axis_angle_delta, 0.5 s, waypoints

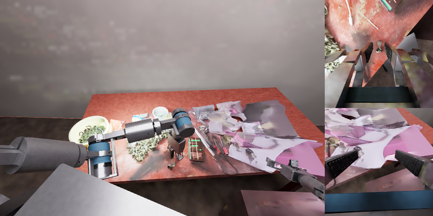R 626 -402 104, 74 1 -68, 2 -100 1, 92. L 473 107 66, 1 0 -100, -54 -84 0, 33. Base. Head 21 43. Camera 47 20 855, 68 25 -68, 35 -94 0

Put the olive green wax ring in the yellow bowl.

right position: 0.0 0.0 0.0
left position: -0.1 -0.3 -3.6; rotation: -0.16 0.18 0.97 1.2; gripper: 3.3
